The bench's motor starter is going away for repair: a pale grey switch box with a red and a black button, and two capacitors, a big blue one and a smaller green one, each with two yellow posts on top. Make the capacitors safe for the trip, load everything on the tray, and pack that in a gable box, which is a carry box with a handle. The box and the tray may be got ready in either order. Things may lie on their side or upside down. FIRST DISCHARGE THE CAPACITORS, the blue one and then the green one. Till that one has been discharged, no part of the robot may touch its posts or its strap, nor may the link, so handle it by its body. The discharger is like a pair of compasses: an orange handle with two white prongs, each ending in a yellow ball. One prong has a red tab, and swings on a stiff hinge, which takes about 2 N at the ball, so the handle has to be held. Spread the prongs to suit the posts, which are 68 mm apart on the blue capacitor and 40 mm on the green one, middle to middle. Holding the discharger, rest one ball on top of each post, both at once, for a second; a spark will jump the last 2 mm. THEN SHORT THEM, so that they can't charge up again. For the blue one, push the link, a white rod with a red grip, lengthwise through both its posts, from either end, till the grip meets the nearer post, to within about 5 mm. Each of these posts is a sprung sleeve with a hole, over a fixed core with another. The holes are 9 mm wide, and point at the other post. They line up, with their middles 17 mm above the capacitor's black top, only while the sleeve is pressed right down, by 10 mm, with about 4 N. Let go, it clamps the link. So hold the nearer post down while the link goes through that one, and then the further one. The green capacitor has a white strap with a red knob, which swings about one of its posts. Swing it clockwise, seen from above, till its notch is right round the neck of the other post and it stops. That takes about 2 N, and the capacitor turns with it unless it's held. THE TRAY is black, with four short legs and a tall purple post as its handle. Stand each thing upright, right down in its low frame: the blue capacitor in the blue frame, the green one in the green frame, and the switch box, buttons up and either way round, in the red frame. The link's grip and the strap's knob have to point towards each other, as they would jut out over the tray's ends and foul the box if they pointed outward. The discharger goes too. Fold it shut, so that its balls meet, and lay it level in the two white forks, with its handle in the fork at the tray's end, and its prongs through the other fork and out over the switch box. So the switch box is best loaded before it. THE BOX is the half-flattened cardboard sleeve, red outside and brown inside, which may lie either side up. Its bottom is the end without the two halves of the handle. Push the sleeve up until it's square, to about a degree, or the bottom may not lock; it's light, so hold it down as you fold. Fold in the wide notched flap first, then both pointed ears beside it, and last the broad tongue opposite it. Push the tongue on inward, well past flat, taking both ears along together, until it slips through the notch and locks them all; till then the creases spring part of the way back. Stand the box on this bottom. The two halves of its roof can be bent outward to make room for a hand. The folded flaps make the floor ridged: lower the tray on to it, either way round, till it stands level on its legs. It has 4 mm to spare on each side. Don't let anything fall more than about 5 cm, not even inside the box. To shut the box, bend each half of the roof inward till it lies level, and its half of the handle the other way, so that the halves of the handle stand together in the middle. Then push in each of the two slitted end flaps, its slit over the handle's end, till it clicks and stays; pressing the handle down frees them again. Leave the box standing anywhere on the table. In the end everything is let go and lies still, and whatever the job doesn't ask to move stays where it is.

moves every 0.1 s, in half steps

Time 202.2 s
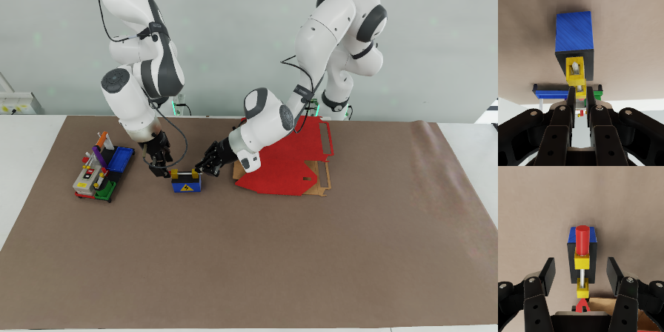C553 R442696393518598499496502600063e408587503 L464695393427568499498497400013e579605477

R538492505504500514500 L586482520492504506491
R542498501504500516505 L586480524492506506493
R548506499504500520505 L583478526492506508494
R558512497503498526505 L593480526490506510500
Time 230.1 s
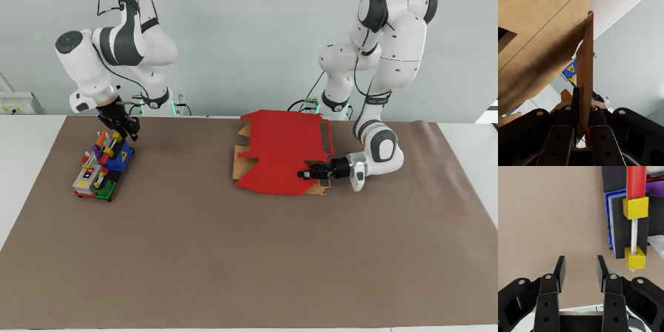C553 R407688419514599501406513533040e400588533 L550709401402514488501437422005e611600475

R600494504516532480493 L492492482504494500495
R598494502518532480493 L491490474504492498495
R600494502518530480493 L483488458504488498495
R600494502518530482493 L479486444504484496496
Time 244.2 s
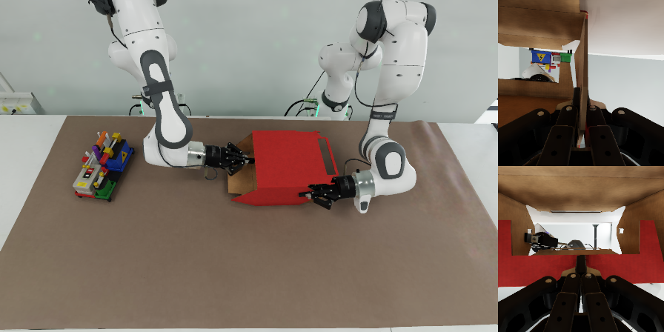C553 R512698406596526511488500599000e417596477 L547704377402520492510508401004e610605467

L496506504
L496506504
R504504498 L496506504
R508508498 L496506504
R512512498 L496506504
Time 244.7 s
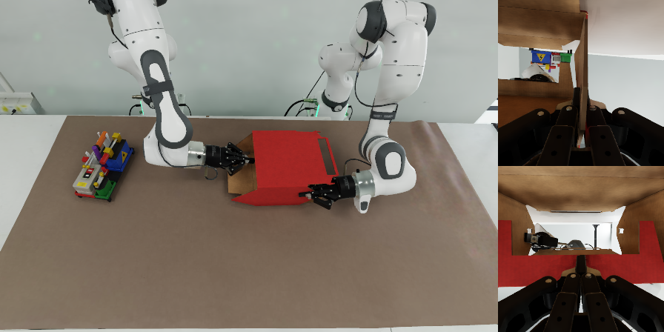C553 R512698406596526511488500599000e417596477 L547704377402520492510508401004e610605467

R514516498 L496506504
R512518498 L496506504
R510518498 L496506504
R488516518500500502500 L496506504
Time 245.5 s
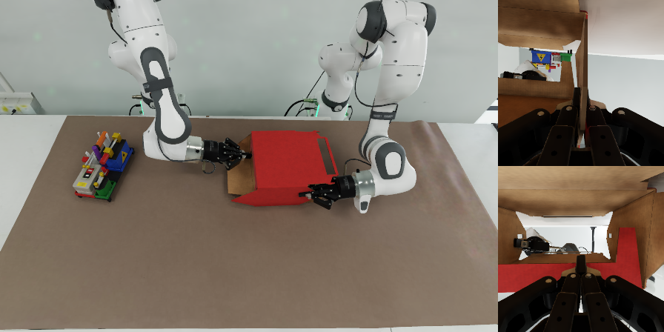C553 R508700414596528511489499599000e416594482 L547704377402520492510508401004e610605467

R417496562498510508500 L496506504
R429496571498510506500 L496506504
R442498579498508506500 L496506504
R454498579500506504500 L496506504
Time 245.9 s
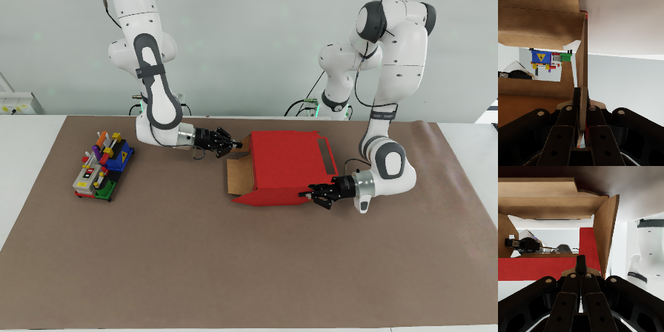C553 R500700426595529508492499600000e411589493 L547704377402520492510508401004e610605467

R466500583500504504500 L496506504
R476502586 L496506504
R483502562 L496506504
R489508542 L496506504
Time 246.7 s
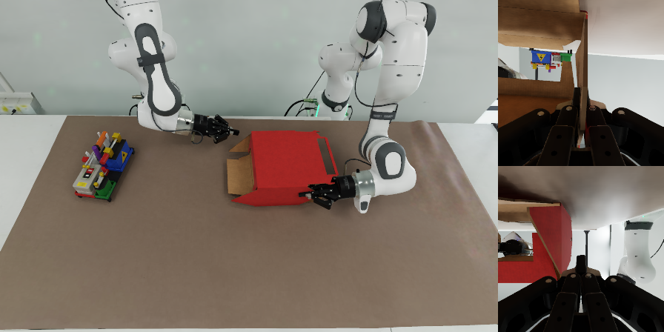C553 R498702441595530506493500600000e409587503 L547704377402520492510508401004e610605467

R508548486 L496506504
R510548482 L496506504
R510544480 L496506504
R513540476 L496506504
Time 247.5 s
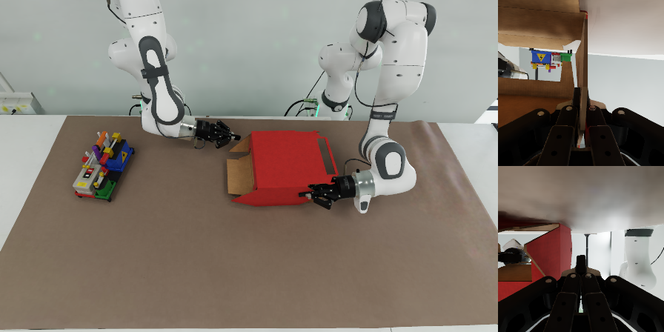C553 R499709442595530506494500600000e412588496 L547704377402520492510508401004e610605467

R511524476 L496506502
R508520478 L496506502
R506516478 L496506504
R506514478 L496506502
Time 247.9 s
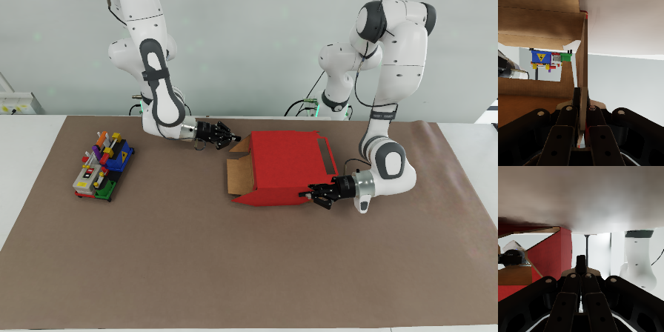C553 R499710441595531506493500600000e413589494 L547704377402520492510508401004e610605467

R506514480 L496506502
R506514480 L496506502
R506514480 L496506502
R506514480 L496506502
R506514480 L496506502
R506514482 L496506502
R502512484 L496506502
R500508490 L496506502
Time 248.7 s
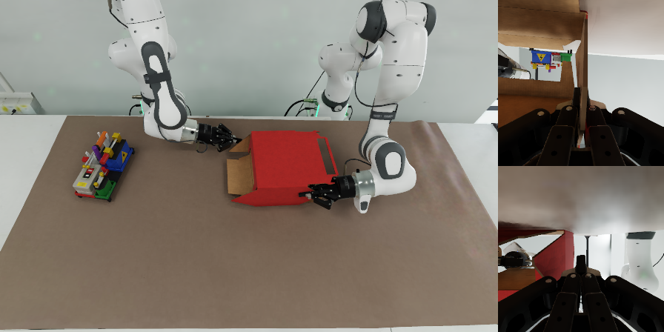C553 R501712440595531507493499600000e413589492 L547704377402520492510508401004e610605467

R496504492 L496506502
R496502494 L496506502
R494500496 L496506502
R494498496 L496506502
R494498496 L496506502
R494498496 L496506502
R494498496 L496506502
R494498496 L496506502
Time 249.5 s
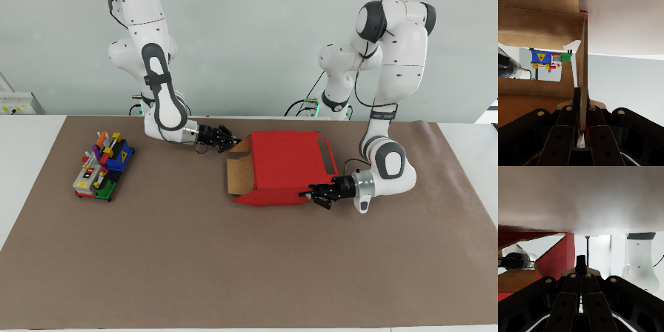C553 R501712439595531506493499600000e414590491 L547704377402520492510508401004e610605467

R496498498 L496506502
R496498498 L496506502
R498498500 L496506502
L496506502
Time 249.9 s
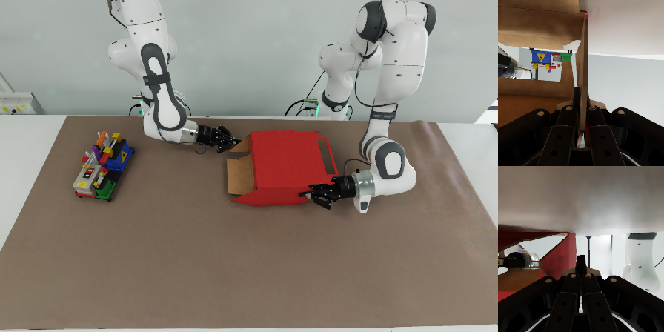C553 R500712439595531506494499600000e414590491 L547704377402520492510508401004e610605467

L496506502
L496506502
R492500482 L496506506492498498496
R487500460 L496506508488498498496
R493502444 L496506508488498498496
R501506438 L496506508490498498496
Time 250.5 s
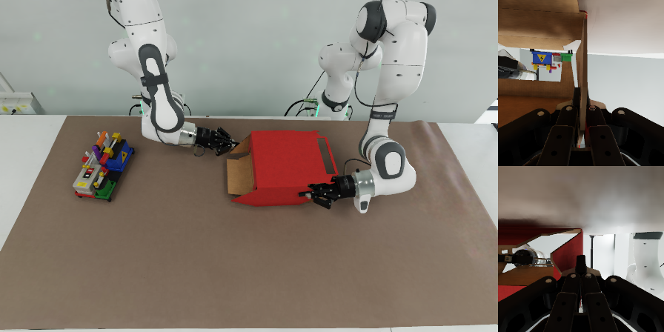C553 R500711433595531503496501600000e414590489 L547704377402520492509506401004e610605467

R515510446 L496506506492498498496
R523512458504494502500 L498506506492496498496
R525512469506494502500 L498506506494496498496
R518512482506494502500 L498506506494496498496
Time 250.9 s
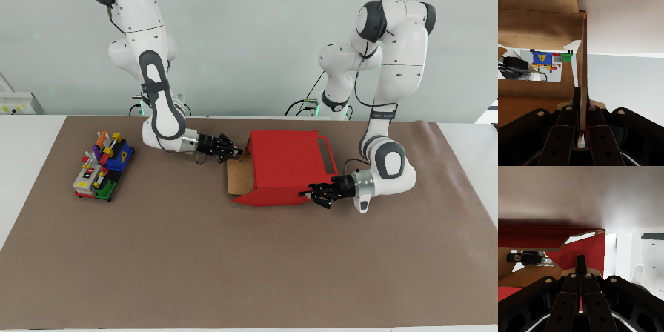C553 R503712426596529503496502600000e415592484 L547704378402520492509505401004e610605467

R520510492506494504500 L498506506494496498496
R520508500506494504500 L498506506494496498496
R524506503504494504500 L498506506494496498496
R526506503504494504500 L498506506494496498496
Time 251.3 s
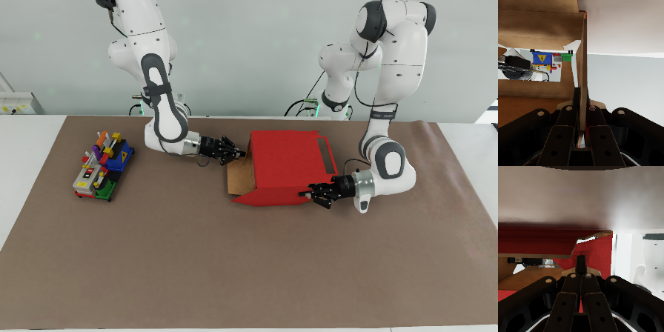C553 R505712424596529504496502600000e416593482 L547704378402520492509505401004e610605467

R526506501506496504500 L498506506494496498496
R528506501506496504500 L498506504494496498496
R524504501506498504500 L498506504494496498496
R518504500506498504500 L498506504494496498496
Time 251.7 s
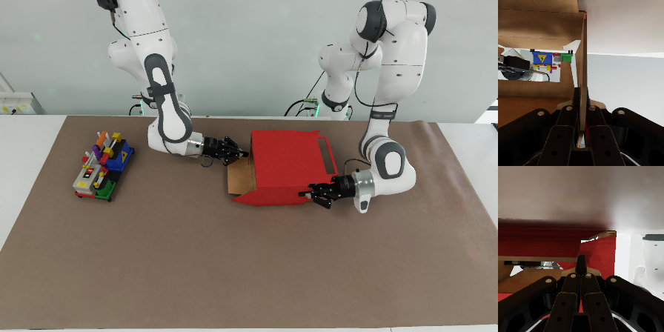C553 R507712424595530505494502600000e417594482 L547704378402520492509505401004e610605467

R514504502506498502500 L498506504494496498496
R510504502 L498506504494496498496
R508504502 L498506504494496498496
R508504502 L498506504494496498496
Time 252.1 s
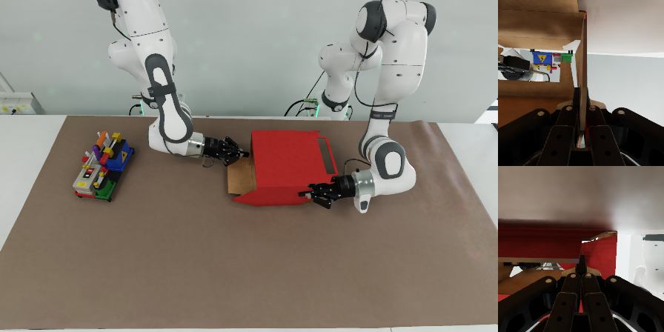C553 R508712424595530505494502600000e417594481 L547704378402520492509505401004e610605467

R508504502 L498506504494496498496
R508504502 L498506504494496498496
R506504502 L498506504494496498496
L498506504494496498496
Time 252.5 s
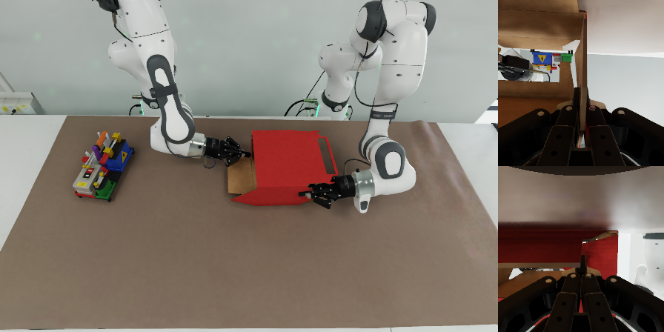C553 R509713424595530506494500600000e418594481 L547704378402520492509505401004e610605467

L498506504494496498496
R496502502 L498506504494496498496
R496500502 L498506504494496498496
R496500502 L498506504494496498496
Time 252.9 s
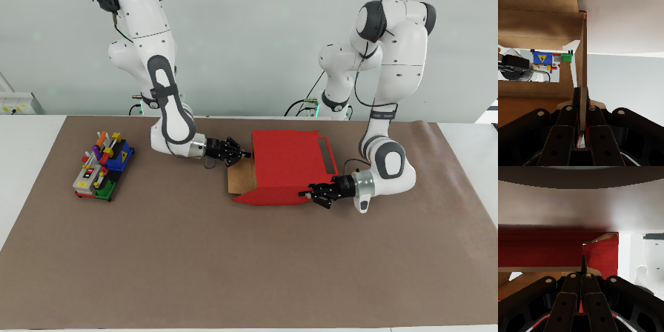C553 R509713424595530506494499600000e418594481 L547704378402520492509505401004e610605467

R496498502 L498506504494496498496
R496498502 L498506504494496498496
R496498502 L498506504494496498496
R496498502 L498506504494496498496
R476492480 L498506504494496498496
R459486457 L498506504494496498496
R443478437 L498506504494496498496
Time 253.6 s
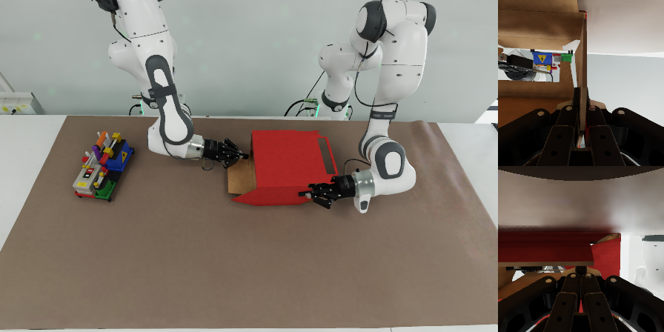C553 R506713421594532507493500600000e417594480 L547704378402520492509505401004e610605467

R451476445 L498506504494496498496
R463470439 L498506504494496498496
R473466435 L498506504494496498496
R480464424 L498506504496496498496
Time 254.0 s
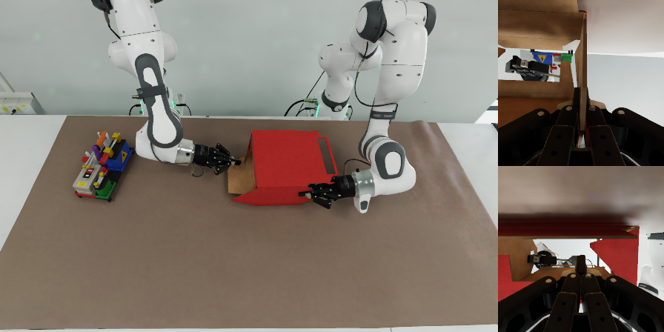C553 R500709411594533505494500600000e415595479 L547704378402520492509505401004e610605467

R487472440 L498506504496496498496
R495474434 L498506504496496498496
R501474430 L498506504496496498496
R506468418 L498506504496496498496
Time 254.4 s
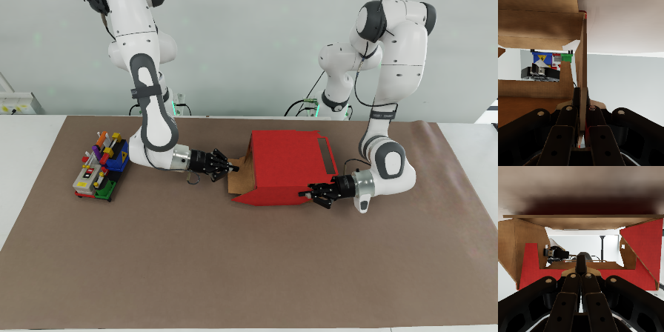C553 R498705401594533505495500600000e415596476 L547704378402520492509505401004e610605467

R505474432 L498506504496496498496
R506478428 L498506504496496498496
R506480424 L498506504496496498496
R506480414 L498506504496496498496
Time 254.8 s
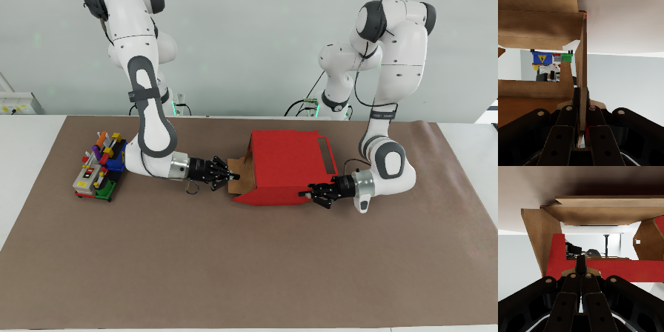C553 R499701389594533505495500600000e415599472 L547704378402520492509505401004e610605467

R503484430500498494500 L498506504496496498496
R504490426500498494500 L498506504496496498496
R504496422502498494500 L498506504496496498496
R506498412502496494500 L498506504496496498496
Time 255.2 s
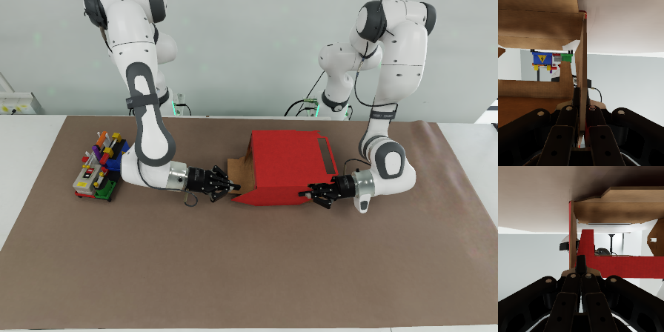C553 R500700378594533504496500600000e416603466 L547704378402520492509505401004e610605467

R508506422502496494500 L498506504496496498496
R509514436502496494500 L498506504496496498496
R513532462502496494500 L498506504496496498496
R516544482502496494500 L498506504496496498496
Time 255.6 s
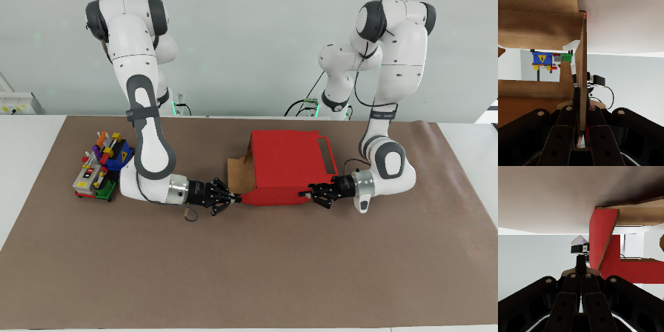C553 R501703369594534504495500600000e418609459 L547704378402520492509505401004e610605467

R520560500502496494500 L498506504496496498496
R526568509500496494500 L498506504496496498496
R515548530498498494500 L498506504496496498496
R503526546496500492500 L498506504496496498496
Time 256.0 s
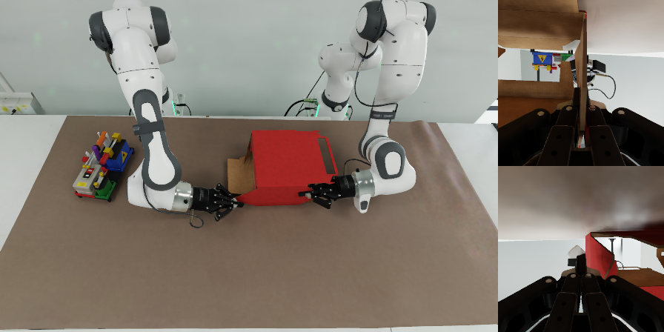C553 R503713372594534508493497600000e419613455 L547704378402520492509505401004e610605467

R503502556496502492500 L498506504496496498496
R505488564494504492500 L498506504496496498496
R517478562496506492500 L498506504496496498496
R523474556496506492500 L498506504496496498496
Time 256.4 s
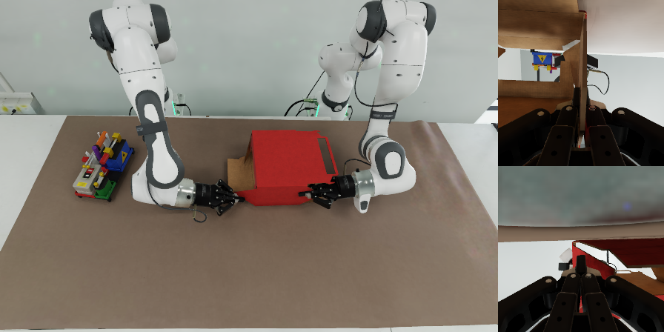C553 R504716378594534509491498600000e420612456 L547704378402520492509505401004e610605467

R525474549496506494500 L498506504496496498496
R519476534494506494500 L498506504496496498496
R517478524494508494500 L498506504496496498496
R518480518494508492500 L498506504496496498496
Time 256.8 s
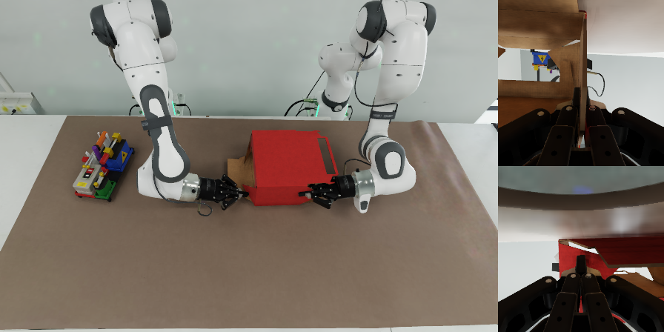C553 R507715383594534509491498600000e420610459 L547704378402520492509505401004e610605467

R520482518496508492500 L498506504496496498496
R520482518496506492500 L498506504496496498496
R522482516496506492500 L498506504496496498496
R524482519496506494500 L498506504496496498496
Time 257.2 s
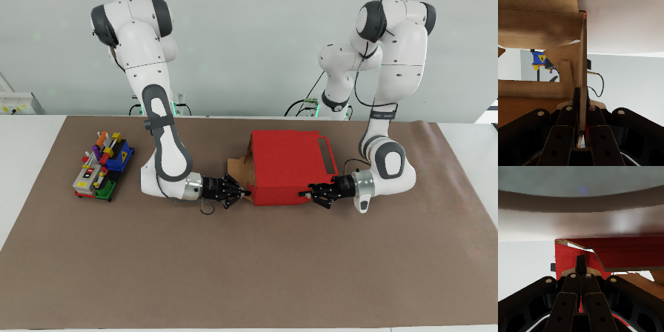C553 R509715384594534509491498600000e421609459 L547704378402520492509505401004e610605467

R522482516496506494500 L498506504496496498496
R516482514496506494500 L498506504496496498496
R512482512496506492500 L498506504496496498496
R508482510496506492500 L498506504496496498496
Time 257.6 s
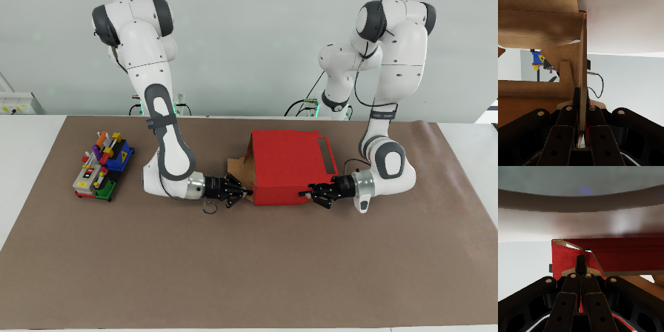C553 R511715384594534509491498600000e421609460 L547704378402520492509505401004e610605467

R508480510496508492500 L498506504496496498496
R508480510496508492500 L498506504496496498496
R508480510496506492500 L498506504496496498496
R508480510496506492500 L498506504496496498496
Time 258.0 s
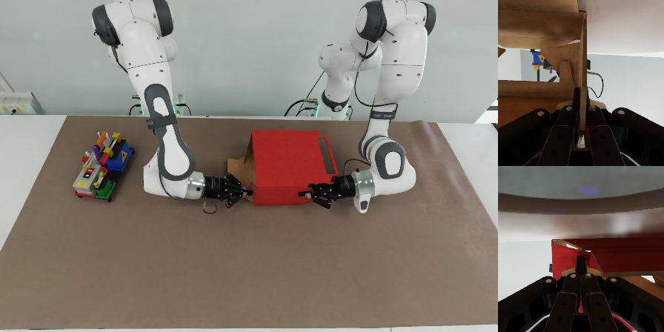C553 R511715384594534509491498600000e421609460 L547704378402520492509505401004e610605467

R506480510496506492500 L498506504496496498496
R508480510496506492500 L498506504496496498496
R508480510496506492500 L498506504496496498496
R508480510496506492500 L498506504496496498496
R506480510496506492500 L498506504496496498496
R506480510496506492500 L498506504496496498496
R504482510496506494500 L498506504496496498496
R504484508498506494500 L498506504496496498496
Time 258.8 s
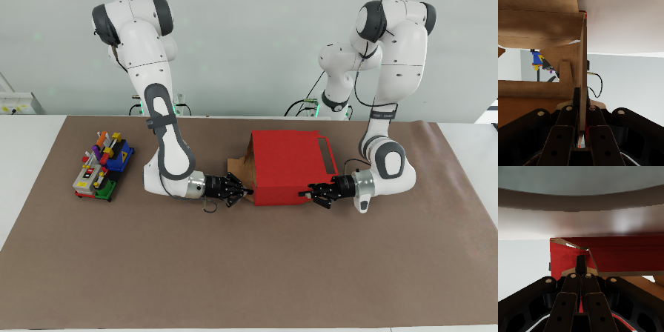C553 R511714385594533508492499600000e421609460 L547704378402520492509505401004e610605467

R504484506498506496500 L498506504496496498496
R504484506498504496500 L498506504496496498496
R504484506498504496500 L498506504496496498496
R504486506498504494500 L498506504496496498496
R504486506498504496500 L498506504496496498496
R504486506498504496500 L498506504496496498496
R504486506498504496500 L498506504496496498496
R504486506498504496500 L498506504496496498496
R504486506498504496500 L498506504496496498496
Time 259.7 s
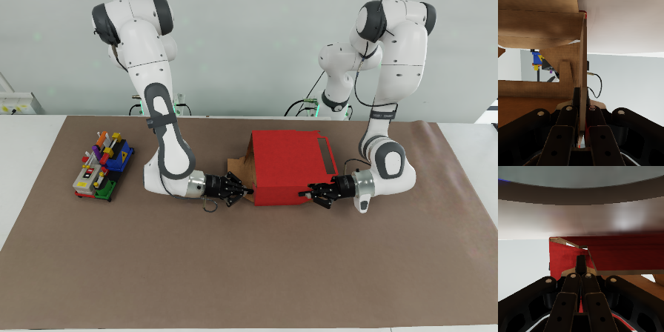C553 R511714385594533508492499600000e421609460 L547704378402520492509505401004e610605467

R502486504498504496500 L498506504496496498496
R500488504 L498506504496496498496
R498492502 L498506504496496498496
R498496498 L498506504496496498496
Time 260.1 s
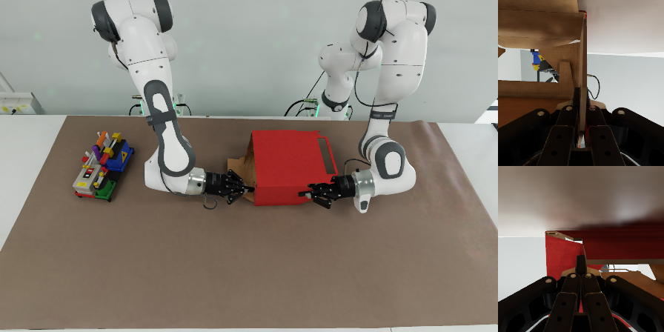C553 R512712386595532506494499600000e421607462 L547704378402520492509505401004e610605467

R498500496 L498506504496496498496
R498502496 L498506504496496498496
R498502496 L498506504496496498496
R498502496 L498506504496496498496
R498502496 L498506504496496498496
R498502496 L498506504496496498496
R498502496 L498506504496496498496
R498502496 L498506504496496498496
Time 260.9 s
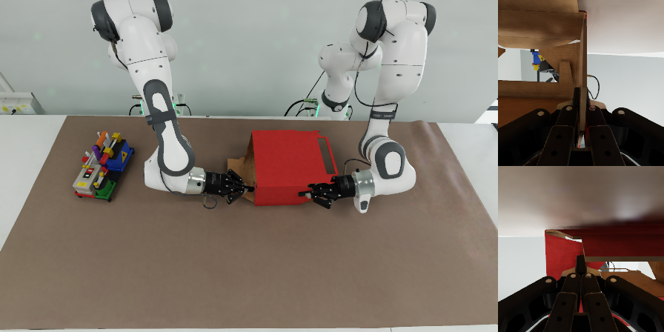C553 R512712386595532506494500600000e421607462 L547704378402520492509505401004e610605467

R498502496 L498506504496496498496
R498502496 L498506504496496498496
R498504496 L498506504496496498496
R500504498 L498506504496496498496
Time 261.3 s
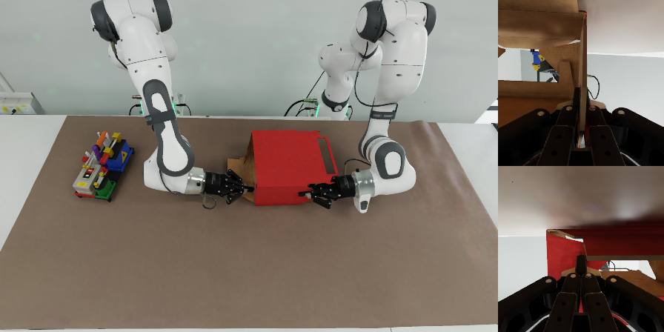C553 R511712386595531506494500600000e421607462 L547704378402520492509505401004e610605467

L498506504496496498496
L498506504496496498496
L498506504496496498496
R472494497 L498506504496496498496
R444486497 L498506504496496498496
R426480496 L498506504496496498496
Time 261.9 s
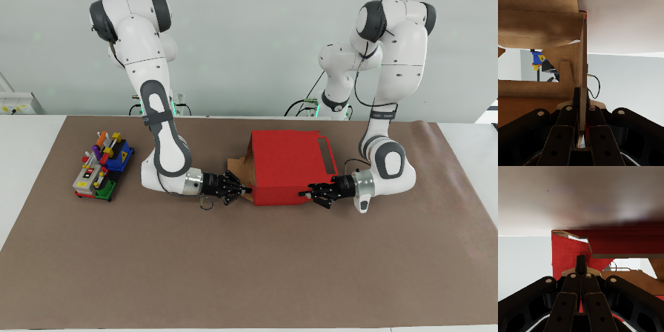C553 R508712384595531504496500600000e419607462 L547704378402520492509505401004e610605467

R410476512500496502500 L498506504496496498496
R399478528500494508500 L498506504496496498496
R407482538500492510500 L498506504496496498496
R409490552500492516500 L498498504496496498496
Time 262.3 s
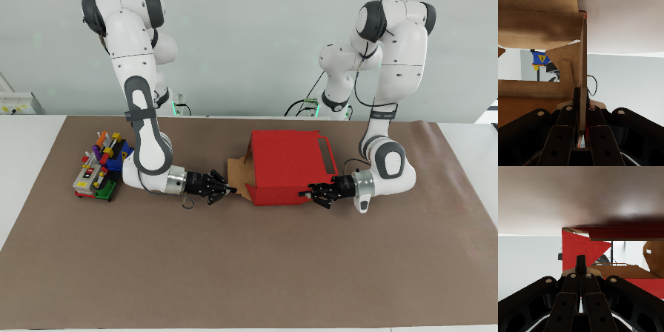C553 R495710384595532502498500600000e415604464 L547704378402520492509505401004e610605467

R415496558500492518500 L498490504496496498496
R421502560500492518500 L498486504496496498496
R437502553500492516500 L498484504496496498496
R459514539500492512500 L498474504496496498496
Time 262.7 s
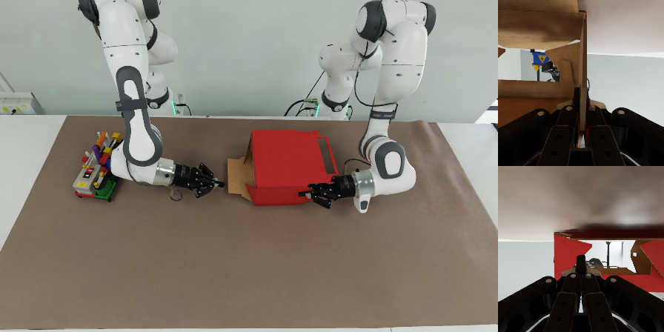C553 R486710389593537503497500600000e412600469 L547704378402520492509505401004e610605467

R477526528500492510500 L498468504496496498496
R488534520502492508500 L498462504496496498496
R492530514502494508500 L498462504
R494532510502494508500 L496458502
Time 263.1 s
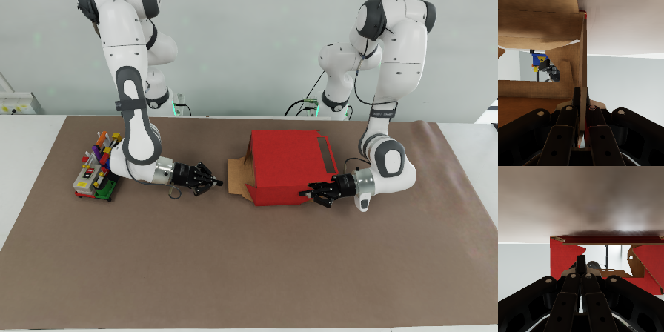C553 R485712391592538503497500600000e412600469 L547704378403522492510504401004e610604468

R496532506500494506500 L496454502
R498534506500494506500 L494452500
R500534506500494506500 L494450500
R500534504502494506500 L494448502
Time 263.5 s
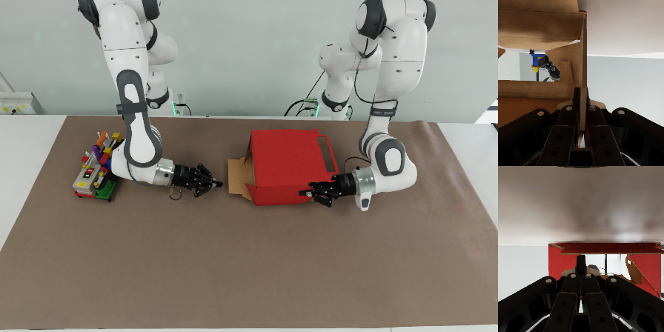C553 R484716392592539504496500600000e412600468 L547703378403522491510504401004e610604469

R502532502502494504500 L494448502
R502524500502496504500 L494452502
R502518496500496504500 L494454502
R502512494 L494458502
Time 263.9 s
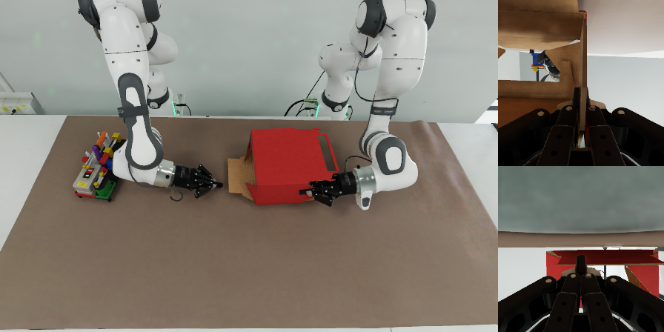C553 R484718393592539504495500600000e412601467 L547701378403522491510503401004e610603470

R502510494 L494460502
R502510494 L494460500
R502510494 L494460500
R502510494 L494462500
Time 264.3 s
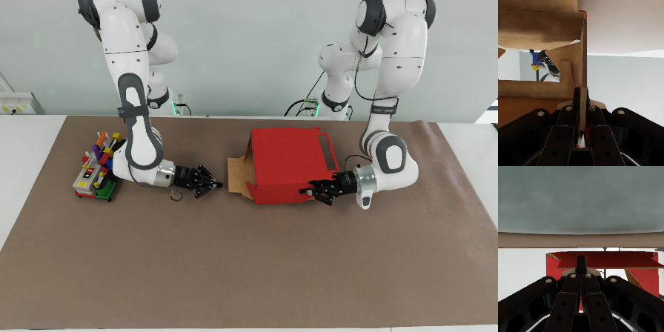C553 R484718393592539504495500600000e412601467 L547700378403522491510503401004e610603471

R502510494 L496468502
R502510494 L496472502
R502508496 L496478500
R500506498 L498482500
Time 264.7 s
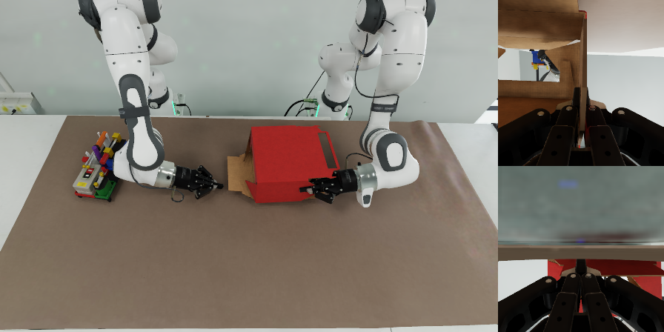C553 R485719392592540504495501600000e413602466 L547698378403522491510503401004e609602472

R498504500 L498484498
R496502502 L498484498
R494502502 L498484496
R494502502 L498484496
